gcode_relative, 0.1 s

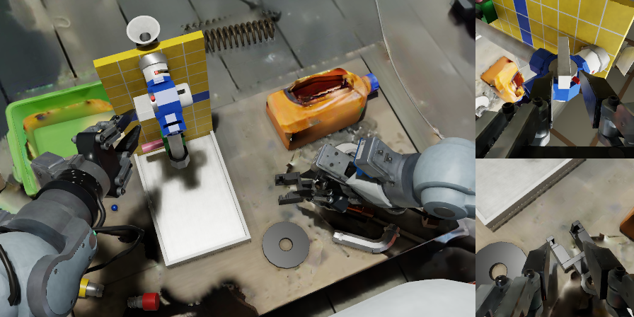R 355 -196 83, 45 42 -79, 70 -71 3, 32. L 459 31 312, 66 -55 -51, 60 -3 80, 24. Camera 100 30 984, 35 -15 -92, -39 -92 0

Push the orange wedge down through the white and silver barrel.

T1 G91 G1 X-9.3 Y-12.7 Z-2.5 A-1.3 B1.6 C0.5 S31.5
T2 G91 G1 X1.5 Y-0.5 Z0.6 A0.0 B0.0 C0.0 S24.0
